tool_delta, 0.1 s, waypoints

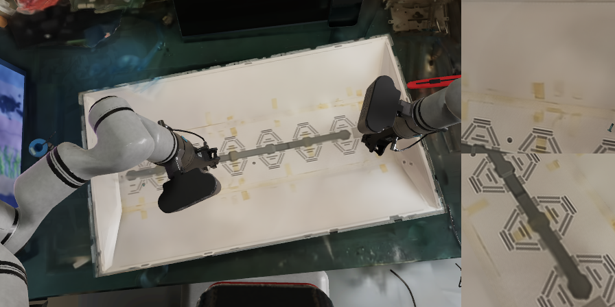R 255 819 228, -20 98 7, 34 0 94, 1. L -87 783 165, 25 97 6, -92 26 -29, 13. Camera 867, -5 97 24, 100 5 0

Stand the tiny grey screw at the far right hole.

R501500499500500500499 L492506499495498509500
